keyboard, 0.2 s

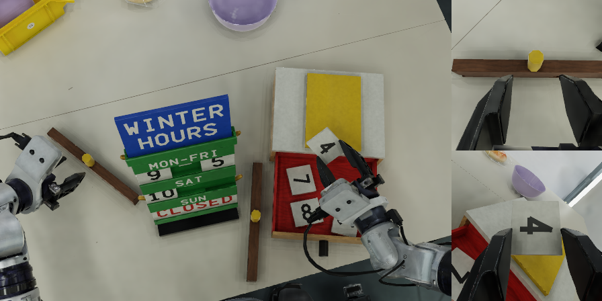R 165 803 257, -41 15 90, 70 -58 42, 41. L -257 864 253, 46 69 56, 78 -1 -63, 39. Camera 939, 0 95 31, 100 0 0

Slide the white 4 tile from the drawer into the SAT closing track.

R> a7 r5 w1 i5 q5 l4 x41
